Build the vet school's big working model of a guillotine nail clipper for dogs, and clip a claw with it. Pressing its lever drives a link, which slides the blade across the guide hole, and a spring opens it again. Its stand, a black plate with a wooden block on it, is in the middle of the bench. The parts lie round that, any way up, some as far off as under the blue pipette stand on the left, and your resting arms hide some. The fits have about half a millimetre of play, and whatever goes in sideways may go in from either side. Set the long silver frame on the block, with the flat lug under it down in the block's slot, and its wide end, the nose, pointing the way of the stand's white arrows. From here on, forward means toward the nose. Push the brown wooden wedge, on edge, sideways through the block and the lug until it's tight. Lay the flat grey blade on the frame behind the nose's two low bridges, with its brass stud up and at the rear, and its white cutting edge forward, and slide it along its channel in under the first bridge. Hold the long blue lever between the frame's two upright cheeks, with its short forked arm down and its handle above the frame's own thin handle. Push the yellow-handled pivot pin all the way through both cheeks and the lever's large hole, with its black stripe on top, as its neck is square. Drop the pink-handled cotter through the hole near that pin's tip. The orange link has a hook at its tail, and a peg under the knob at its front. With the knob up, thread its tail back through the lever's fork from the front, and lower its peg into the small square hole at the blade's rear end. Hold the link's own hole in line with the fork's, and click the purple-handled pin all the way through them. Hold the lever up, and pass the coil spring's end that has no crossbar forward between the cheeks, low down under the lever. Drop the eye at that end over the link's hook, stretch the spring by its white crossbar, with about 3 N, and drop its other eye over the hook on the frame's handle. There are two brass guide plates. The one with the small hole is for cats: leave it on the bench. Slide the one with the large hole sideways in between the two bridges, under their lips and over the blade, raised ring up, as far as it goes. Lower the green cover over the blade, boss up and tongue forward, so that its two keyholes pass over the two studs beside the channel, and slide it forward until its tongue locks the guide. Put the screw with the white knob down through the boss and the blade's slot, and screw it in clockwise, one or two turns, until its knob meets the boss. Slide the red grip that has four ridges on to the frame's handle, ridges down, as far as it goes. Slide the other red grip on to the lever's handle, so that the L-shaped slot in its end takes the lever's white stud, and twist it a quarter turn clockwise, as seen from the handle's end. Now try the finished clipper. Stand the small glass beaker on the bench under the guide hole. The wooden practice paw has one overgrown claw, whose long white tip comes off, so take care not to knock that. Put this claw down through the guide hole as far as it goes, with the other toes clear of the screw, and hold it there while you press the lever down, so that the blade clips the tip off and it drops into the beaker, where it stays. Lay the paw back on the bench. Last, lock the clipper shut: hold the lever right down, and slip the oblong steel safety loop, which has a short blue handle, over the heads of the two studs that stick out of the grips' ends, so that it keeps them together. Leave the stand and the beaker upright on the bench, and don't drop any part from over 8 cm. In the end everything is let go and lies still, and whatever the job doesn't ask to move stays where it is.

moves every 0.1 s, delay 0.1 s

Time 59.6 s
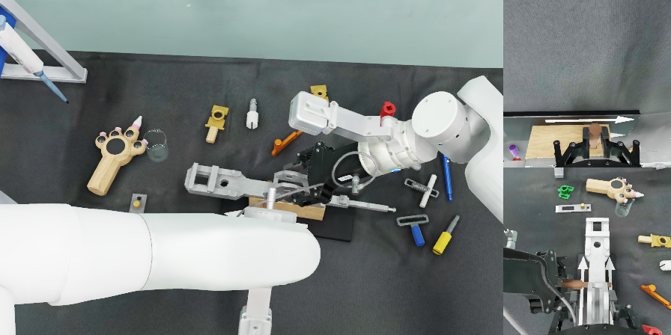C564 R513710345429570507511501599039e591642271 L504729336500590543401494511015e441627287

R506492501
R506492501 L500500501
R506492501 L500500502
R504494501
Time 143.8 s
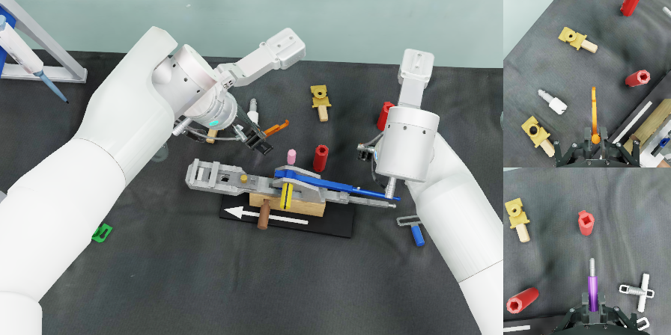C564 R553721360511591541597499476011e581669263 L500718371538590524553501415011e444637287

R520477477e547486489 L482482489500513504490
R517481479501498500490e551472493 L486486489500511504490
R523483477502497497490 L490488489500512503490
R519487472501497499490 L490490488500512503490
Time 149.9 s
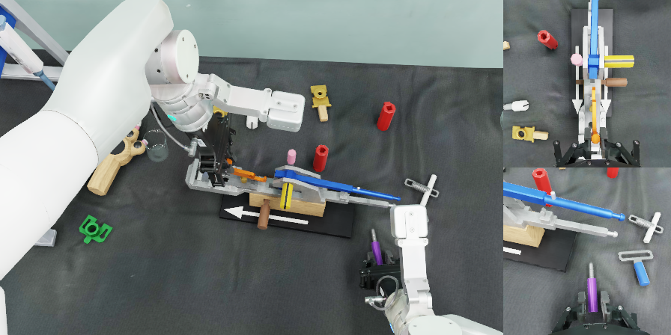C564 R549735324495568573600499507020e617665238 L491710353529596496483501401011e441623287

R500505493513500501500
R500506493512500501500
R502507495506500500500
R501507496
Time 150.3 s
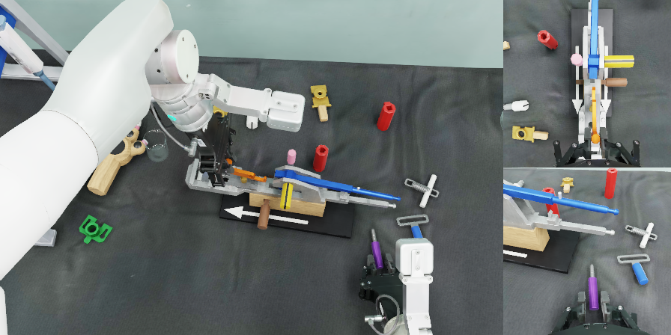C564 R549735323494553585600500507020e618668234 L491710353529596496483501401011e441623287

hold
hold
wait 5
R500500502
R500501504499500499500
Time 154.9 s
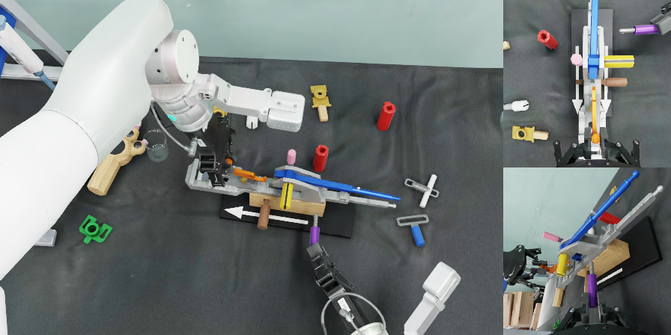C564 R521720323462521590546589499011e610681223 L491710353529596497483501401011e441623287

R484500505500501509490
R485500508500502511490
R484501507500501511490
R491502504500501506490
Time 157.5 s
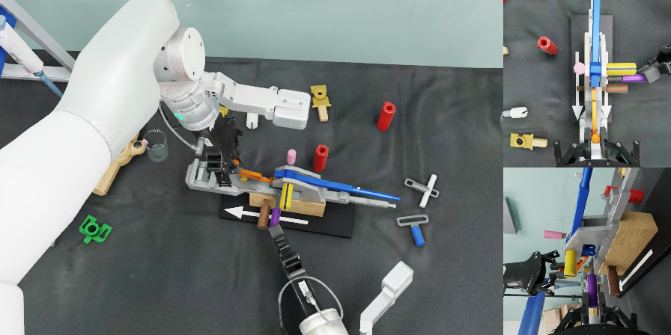C564 R508720330462507592516599499011e593693223 L494711353530595494483499401011e444625288

L505503499e506496500
L502502500
L503501500
L504501500501500501490
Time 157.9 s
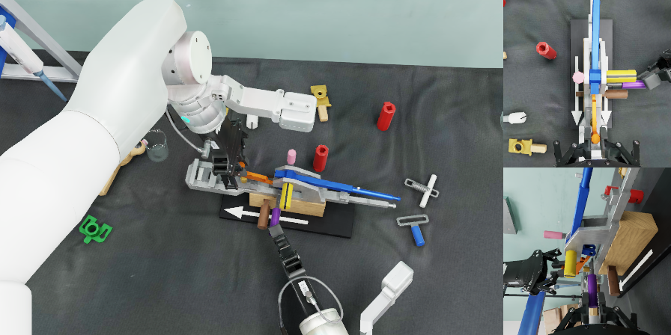C564 R508720330462507592516599499011e593693223 L496712353531595494483499401011e446625288

L505501499
L505501499500500502490
L504501500
L504501499
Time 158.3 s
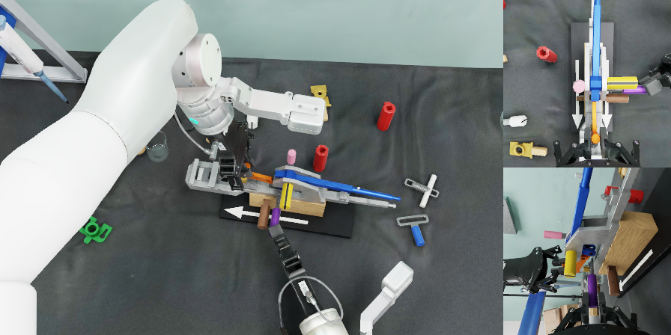C564 R508720330462507592516599499011e593693223 L498712353529596495483500401011e448624288

L503502499
L504503499
L505503499500500501490
L505502499
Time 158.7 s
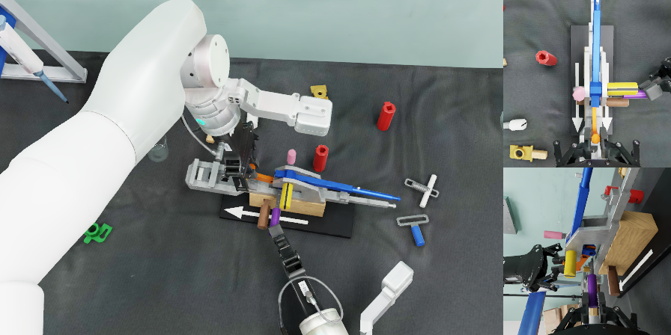C564 R508720330462507592516599499011e593693223 L500712352528596495483500401011e449625288

L504501499
L503502499500499499490
L504502499500500498490
L504502499499500495490
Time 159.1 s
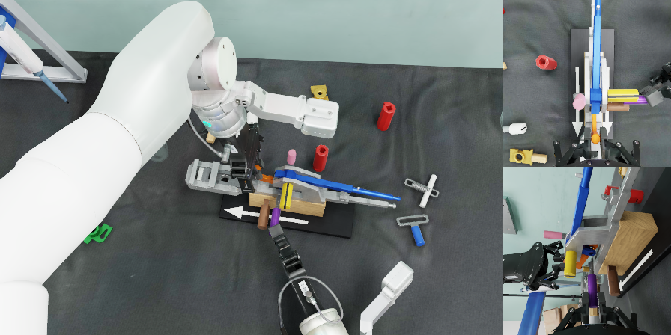C564 R508720330462507592516599499011e593693223 L502713352529596495483500401011e450625288

L503503499498500493490
L501505500498499490490
L501505500498499488490
L498504500498499488490
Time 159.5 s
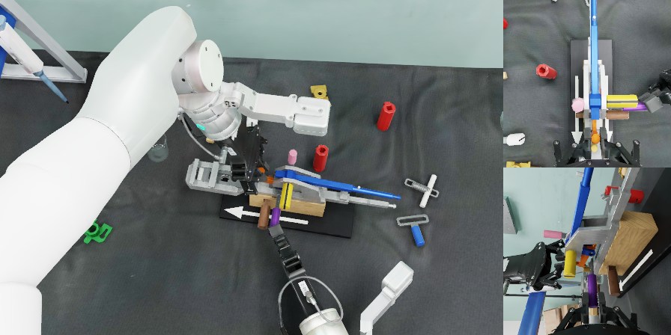C564 R508720330462507592516599499011e593693223 L504714352539592493482500402011e447628288

L497504500498499489490
L498502501498499493490
hold
hold
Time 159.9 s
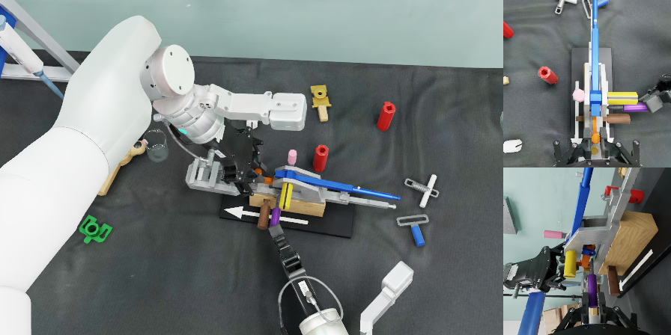C564 R508720330462507592516599499011e593693223 L503715352550586491483500401011e444632288

hold
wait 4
L500501499501500501490
L499501499
L498501500
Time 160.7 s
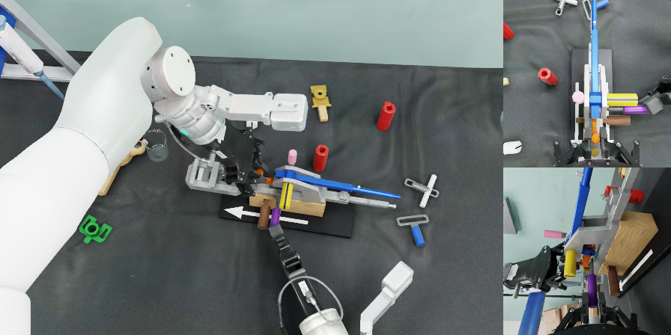C564 R508720330462507592516599499011e593693223 L503715352551586491483500401011e443632288

L497502501
L498502501
L498503500
L498503500
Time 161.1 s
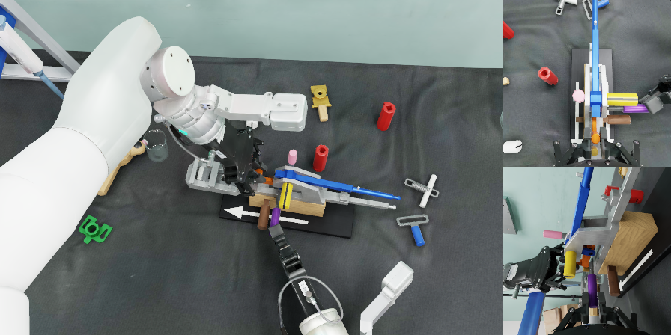C564 R508720330462507592516599499011e593693223 L503715352550586491483500401011e443632288

L498504500
L498504500
L499503500
L499503500
L499503500
L499502500
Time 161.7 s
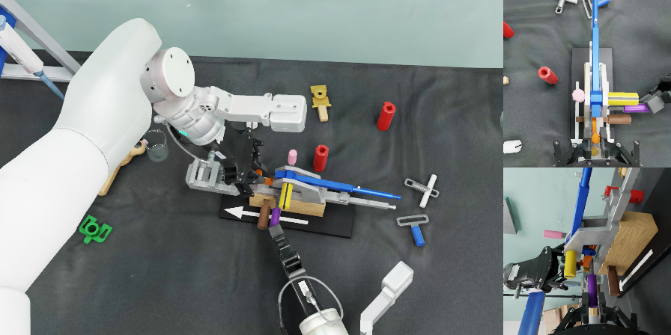C564 R508720330462507592516599499011e593693223 L503716352550586492483500401011e443632288

hold
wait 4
R502500502
R503500505
R503501505 L500501500500500501490
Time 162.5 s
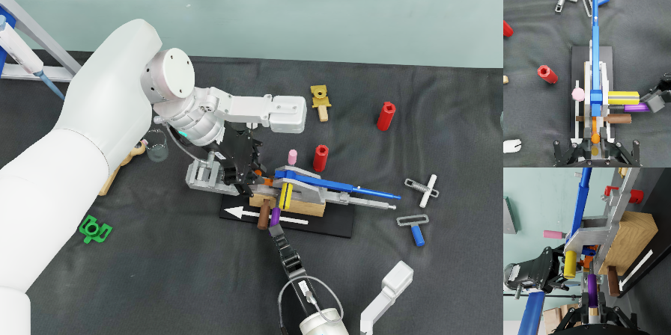C564 R508720330462507592516599499011e593693223 L503716352550586492483500401011e443632288

R503500505
R502500504499501500490
R502499503
R501498502
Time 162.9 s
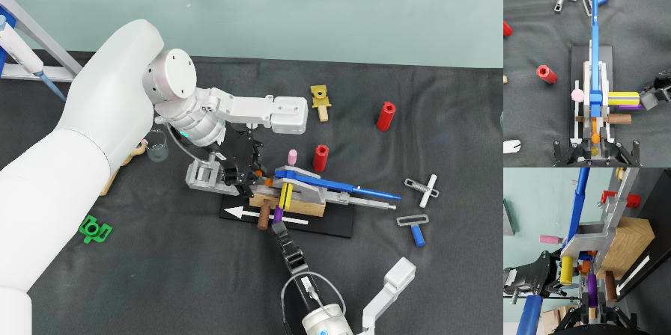C564 R509721332463508592516599498011e593692223 L503717352549587492483500401011e444632288

R500497501
R500497501
R500498501
R500497501
R499498500
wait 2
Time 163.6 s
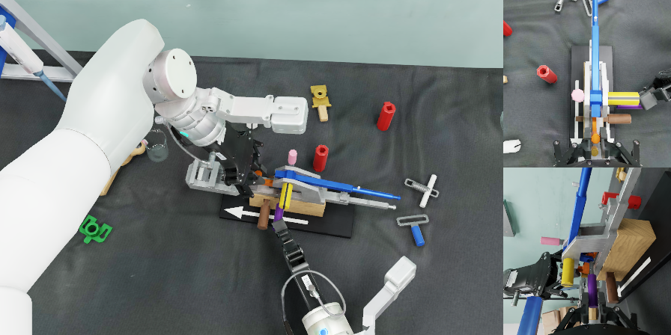C564 R509720332463508592516599498011e593692224 L503717352549587492483500401011e444632288

hold
R500499500
R500498501 L499500500499500499490
R500498502
R500499502
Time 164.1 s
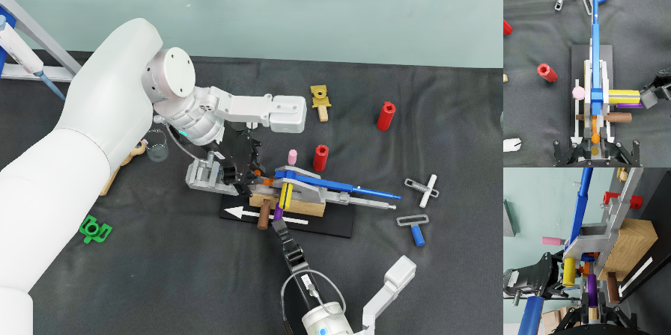C564 R509720332463508592516599498011e593692224 L502717352549587491483500401011e444633288

hold
hold
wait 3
R501501501499499500490
L501500500500501499490
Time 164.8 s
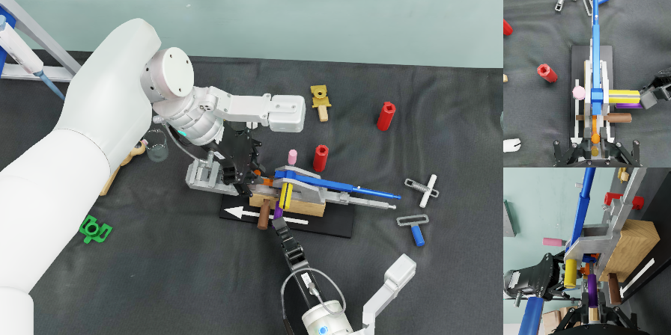C564 R509720333462508592516599497011e593692224 L502717352550586491484499401011e444633288

R502500501
hold
hold
hold
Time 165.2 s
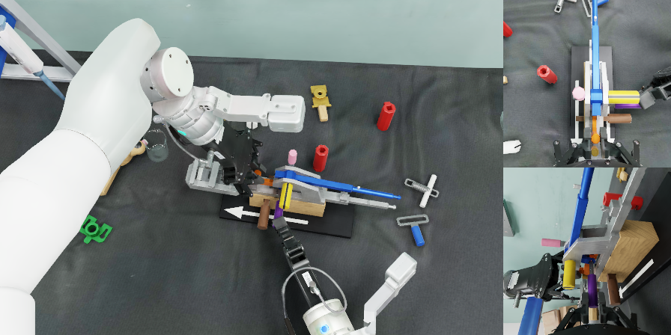C564 R509720333462509592516599497011e593692224 L503717352550586491483500401011e444633288

R500500501
hold
R500500502
R500500503
R501501503
R501501503
R501501503
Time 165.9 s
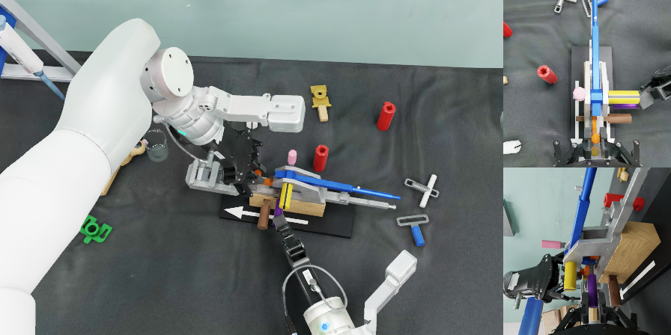C564 R509719334462509592516599497011e593692225 L503717352550586491483500402011e444633288

R500501502
R500500502
R501500503
R501501503
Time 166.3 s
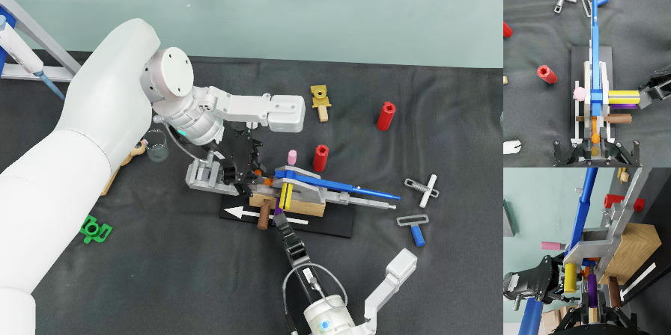C564 R509719334462509592516599497011e593692225 L503717352550586491483500402011e444634288

R501501504
R501501504
R501500505
R501500505
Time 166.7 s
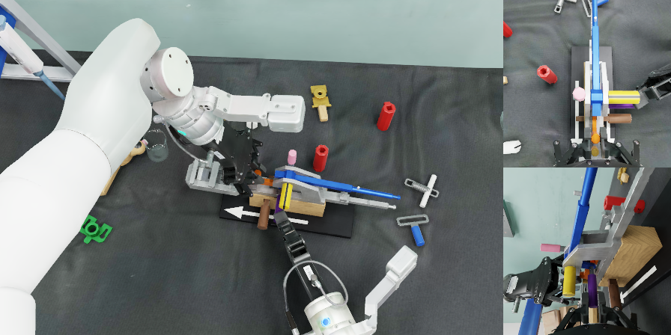C564 R510720335462509592516599497011e593692225 L503717352550586491483500402011e444634288

R501500505
R501500505
R501500505
R501500504
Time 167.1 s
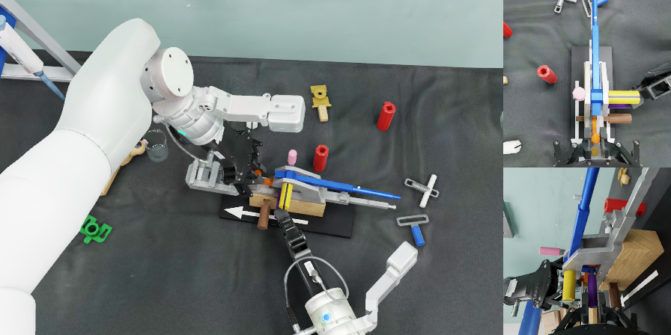C564 R510720337462509592516599497011e593692226 L503717352551586491483500402011e444634288

R500500503
R501500503
R501500503
R501500503
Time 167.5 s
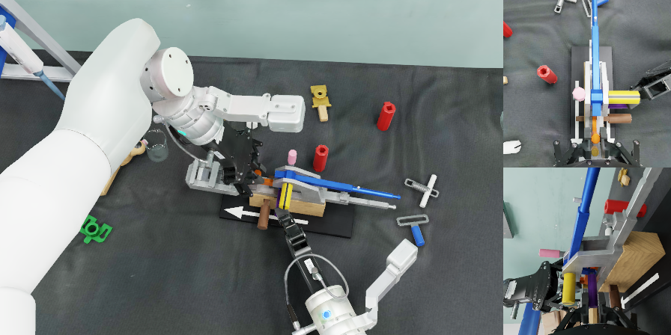C564 R510720338462509592516599497011e593692227 L503717352551586491483500402011e444634288

R501500503
R501500503
R501500504
R500500503
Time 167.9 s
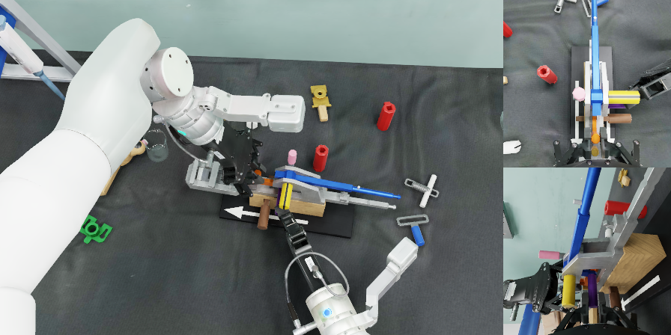C564 R510720338462509592516599497011e592692227 L503717352551586491483500402011e444634288

R501500502
R501500502
R501500502
R501500502
hold
hold
R500500500
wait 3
R500500500500500500514 L500500499500500500514
R500500500500500500507 L500500499500500500507
hold
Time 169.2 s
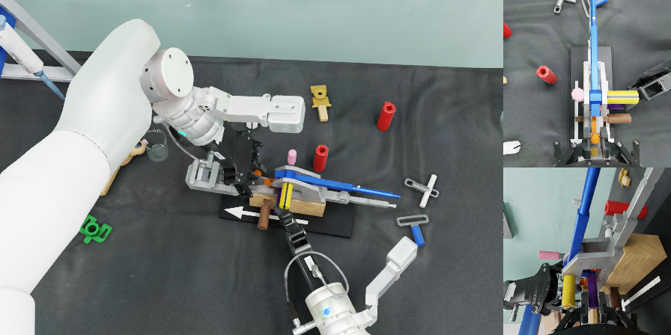C564 R510720339462509592516599497016e592692227 L503717351551586490482499402015e444633288

L499499503
L499499502
hold
R501500497 L499500500500500497500
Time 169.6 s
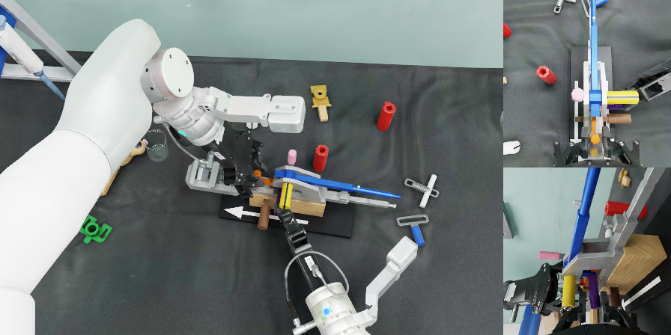C564 R510720339462509592516599497018e592692227 L503717352551586490482499402017e444634288

R501500493 L497500502500499494500
R503501486 L496501502499499492500
R503502481 L496502501498500492500
R503502481 L497502500498500493500
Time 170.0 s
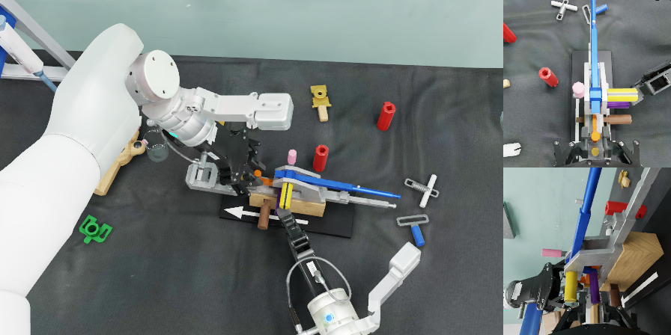C564 R511719336462509592516599497018e594692225 L502716352558581490483500402017e442636287

R502501482 L498503500499500494500
R506496489505499494500 L500502499499500497500
R510491495510499488500
R513488499512498487500 L502499499
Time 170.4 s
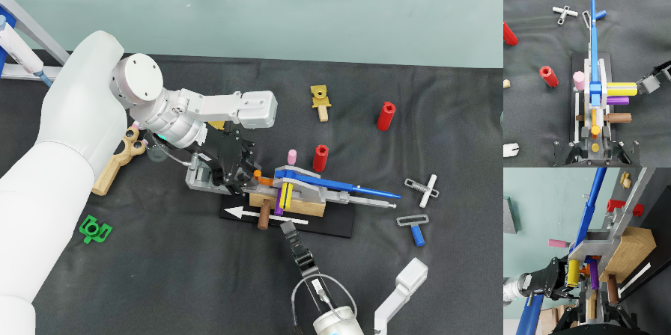C564 R513718330462506592522598502018e598690222 L501717352562577489483500402017e442640287

R513488500512498487500
R513489500511498486500
R512489500511497485500
R513488500511496485500
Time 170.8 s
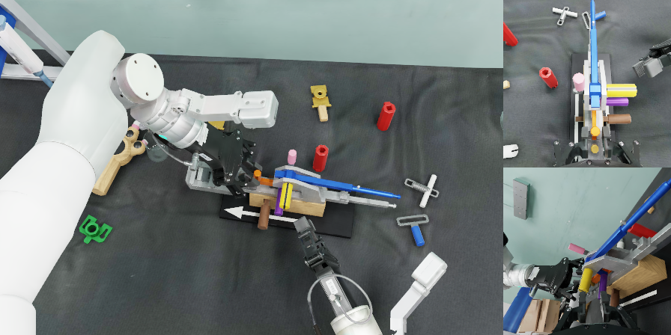C564 R518713330460498592541589520018e603687224 L501717352563577489483500402017e443640287

R513489501510496486500
R513490501510495486500
R512491501510494485500
R513491502510494485500
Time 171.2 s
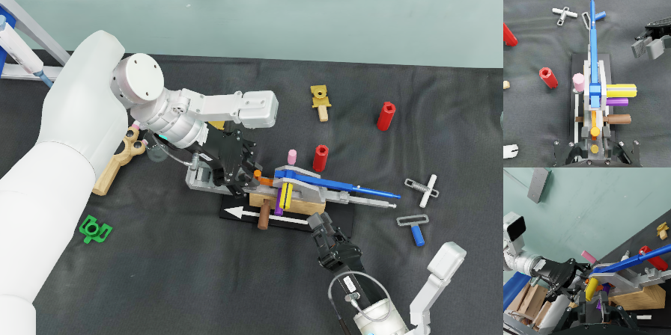C564 R523708331453493588557574536018e609681225 L501717352563577489483500402017e443640287

R513491502509494485500e514487499
R513493503509494485500e513487499
R514493503509494486500
R514495504509493486500
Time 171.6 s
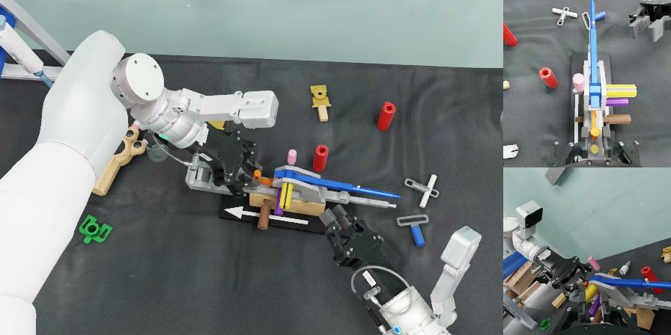C564 R528704331442493581567552553018e616675226 L501717352563577489483499402017e443640287

R514496505509492485500
R514497506508492485500
R514497506508492485500
R514497506509492486500 Le503495501
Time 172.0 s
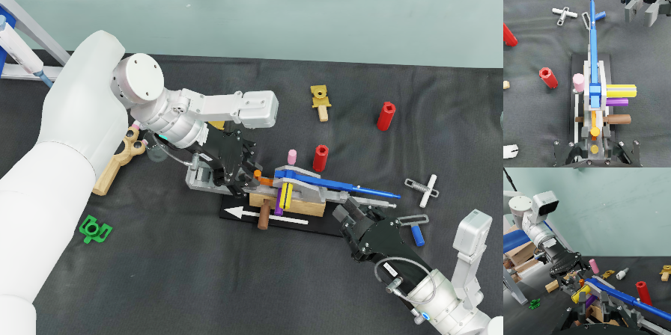C564 R532702332432496573568533565018e619669228 L501717352563577489483499402017e443640287

R514497506509492486500 Le503495501
R514499507508492486500 L496503501
R514498507508492486500
R510499505504496491500
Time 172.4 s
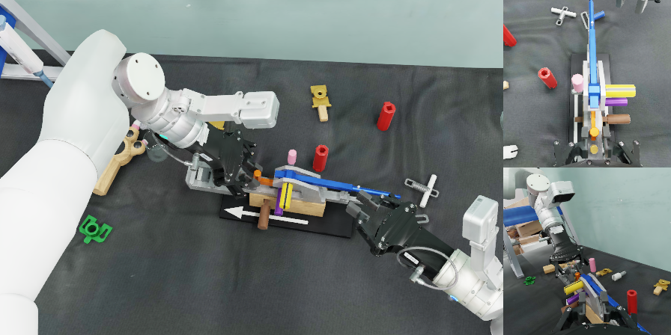C564 R536701334423501563563510577018e621665230 L501717352562577488482499402017e443639287

R508499505504496493500
R507501503505494491500
R509499506505495491500
R508499505504495491500
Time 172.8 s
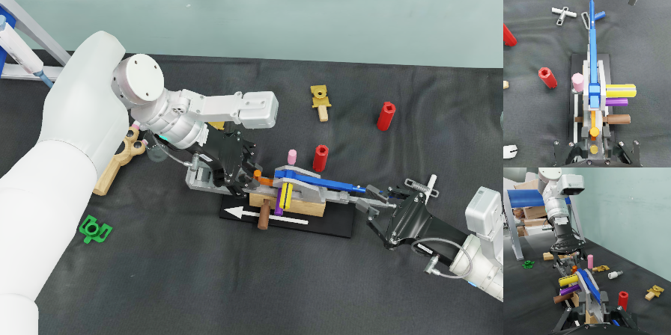C564 R539700335418507557557497582018e622662232 L501717352563577488483499402017e443639287

R509500504505495491500
R509499505505495491500
R506500504503497494500
R504500503
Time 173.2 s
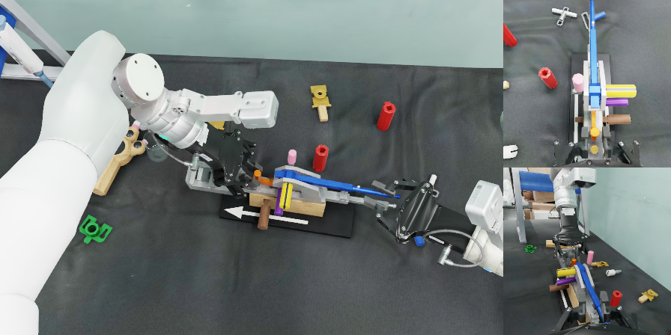C564 R541699337415513552550484585018e622659234 L501717352563577488483499402017e443639287

R501502500
R501502499
R501502499
R500502499
hold
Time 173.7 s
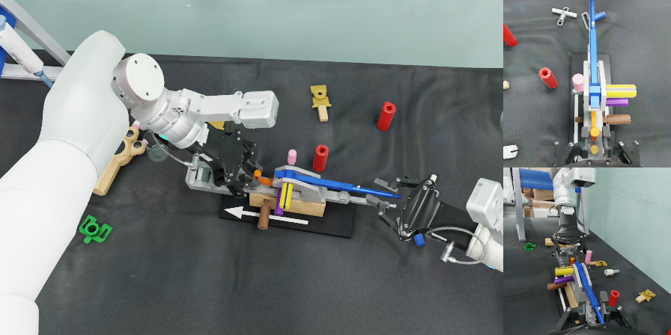C564 R542700337415514551549484586018e622659235 L501717352563577488483499402017e443639287

hold
R505500502503496494500
R509500504506492488500
R511496508507491487500
R510495507507491487500
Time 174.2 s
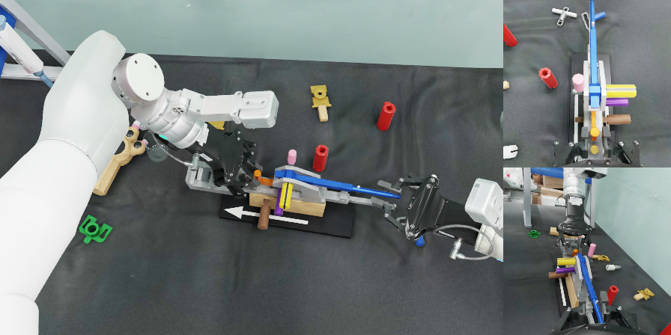C564 R544701337413523544537473589018e622656237 L501717352563577488483499402017e443639287

R510496508507492486500
R510496508507492486500
R509496507507491485500
R509497507507491485500
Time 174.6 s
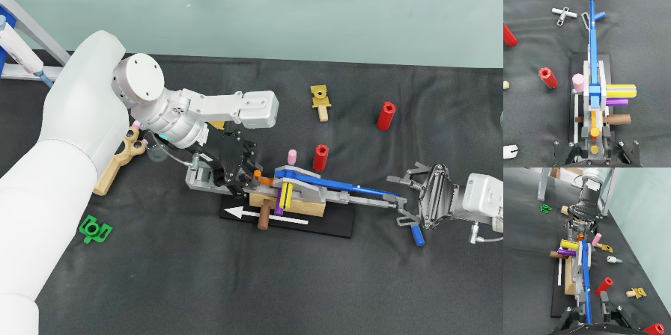C564 R548701339414537536520460589018e622653241 L501717352563577488483499402017e443639287

R508497507506492485500
R509498506506492485500
R508499506505492485500
R508501506505492485500
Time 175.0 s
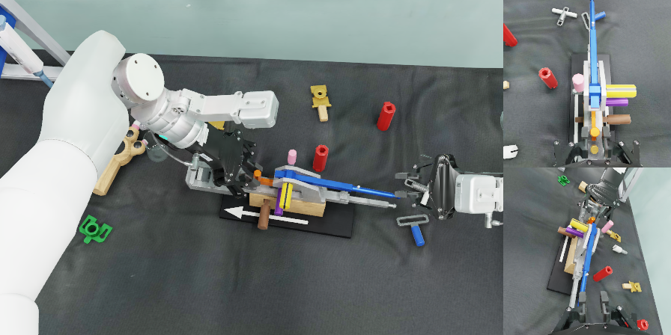C564 R552701340421553529499451587018e620648246 L501717352563577488483499402017e443639287

R508502506505492485500
R508502506505492485500
R507503506504492484500
R507504506504492484500
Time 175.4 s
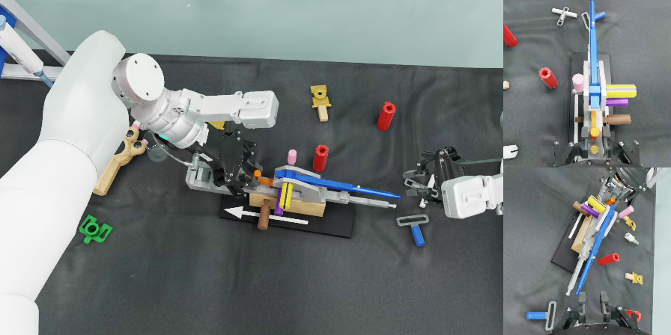C564 R556704342432569524476448582018e618644250 L501717352563577488483499402017e443639287

R507505506504492484500
R507507505504492484500
R506508506504493484500
R506509505504493484500
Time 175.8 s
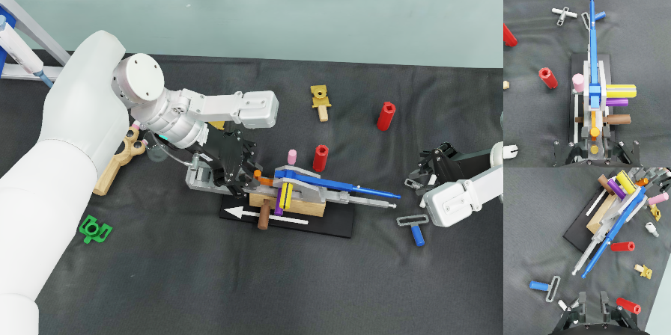C564 R560707344448583521455453576018e615641255 L501717352563577488483499402017e443639287

R505510505504492484500
R505511504504492484500
R504512504504492484500
R504513504504493484500
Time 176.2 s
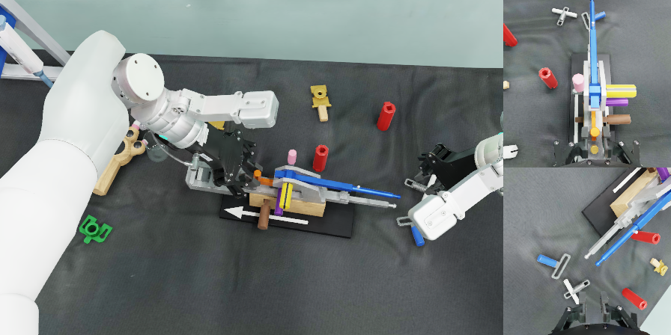C564 R564712346468592522437462568018e612638258 L501717352563577488483499402017e443639287

R503513504504493484500
R503514504504492484500
R503515505505492484500
R503515505505492485500
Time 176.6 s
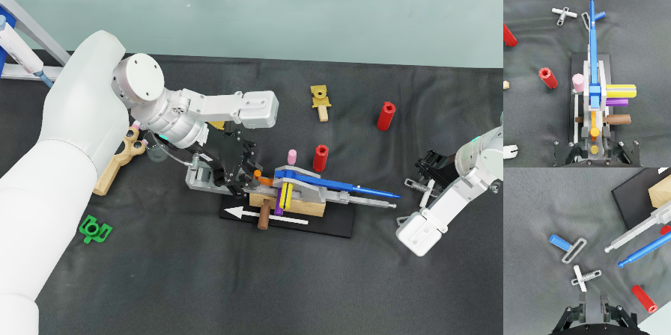C564 R568718348489596526423476559018e608637262 L501717352563577488483499402017e443639287

R502514503504493486500
R501513503504495488500
R500511502503495491500
R498507500501497495500
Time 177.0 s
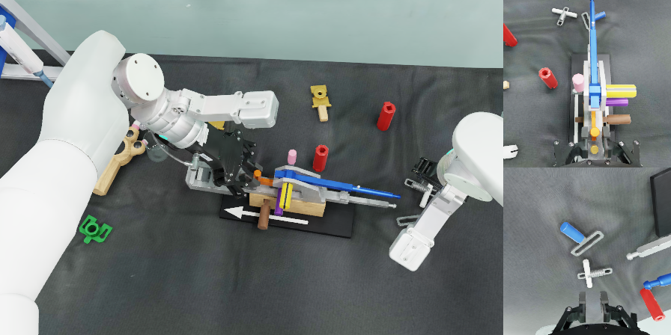C564 R570724350506595532415489551018e605638264 L501717352563577488483499402017e443639287

R499505500501498496500
R500506501502497495500
R500508500502497494500
R499508500502497494500
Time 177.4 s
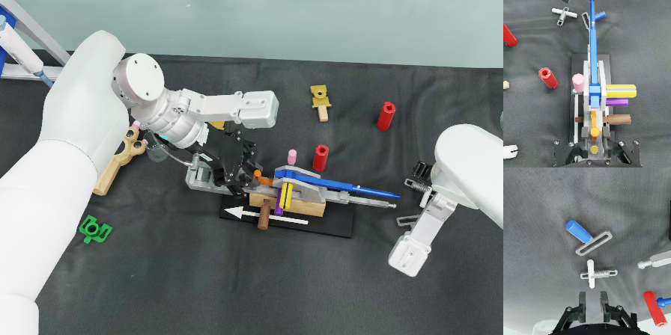C564 R572726351513593535412495547018e603638265 L501717352563577488483499402017e443639287

R499508500502497495500
R499506500502498496500
R498503499
R497501498
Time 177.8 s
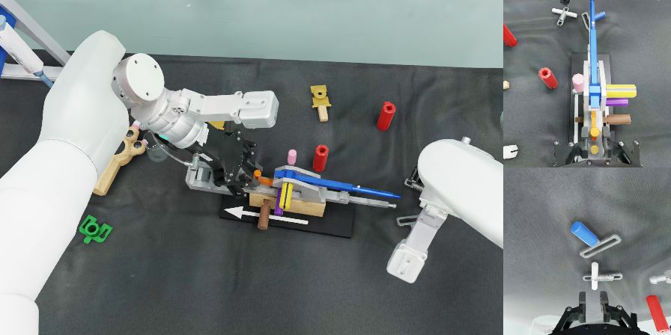C564 R572728352518591538411499545018e602639266 L501717352563577488483499402017e443639287

R498501499
R498501499
hold
R496507496
R495512494499499500500
R494514493
